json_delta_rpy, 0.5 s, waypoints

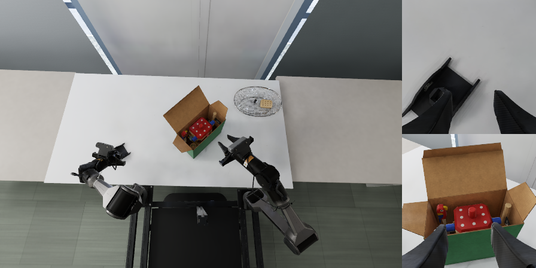R 222 -114 376, 68 58 -46, 65 -76 -1, 43. L 201 422 139, 55 -13 -83, -25 -97 -1, 42. Camera 0 0 1108, 32 -2 -95, 3 -100 3

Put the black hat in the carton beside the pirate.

{"right": {"position": {"x": -13.6, "y": -12.4, "z": -6.0}, "rotation": {"roll": -1.2, "pitch": 1.8, "yaw": -0.6}, "grip": 0.44}, "left": {"position": {"x": -7.5, "y": 45.8, "z": -42.0}, "rotation": {"roll": 1.4, "pitch": 3.8, "yaw": 3.8}, "grip": 0.43}}
